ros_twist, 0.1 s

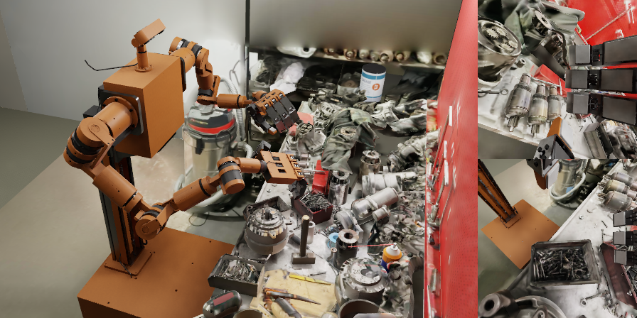R 476 -20 162, -69 3 -72, -71 9 69, 114, tips -129 -32 146, -225 -161 110, -204 -194 105, -176 -220 93. L 449 310 172, 43 1 -90, 90 -12 43, 22, tips -133 67 122, -118 91 118, -95 117 119, -72 141 108. Camera 915 -1471 1281, -28 78 -56, 94 34 0

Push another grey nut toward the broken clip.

right_twist: {linear: {x: 0.008, y: -0.063, z: -0.130}, angular: {x: 0.05, y: 0.03, z: -0.07}}
right_gripper: {position: 0.114}
right_thumb: {thumb_x: 0.000, thumb_y: 0.000, thumb_z: 0.000}
right_index: {index_x: 0.000, index_y: 0.000, index_z: 0.000}
right_middle: {middle_x: 0.000, middle_y: 0.000, middle_z: 0.000}
right_ring: {ring_x: 0.000, ring_y: 0.000, ring_z: 0.000}
left_twist: {linear: {x: 0.000, y: 0.000, z: 0.000}, angular: {x: 0.00, y: 0.00, z: 0.00}}
left_gripper: {position: 0.021}
left_thumb: {thumb_x: 0.000, thumb_y: 0.000, thumb_z: 0.000}
left_index: {index_x: 0.000, index_y: 0.000, index_z: 0.000}
left_middle: {middle_x: 0.000, middle_y: 0.000, middle_z: 0.000}
left_ring: {ring_x: 0.000, ring_y: 0.000, ring_z: 0.000}
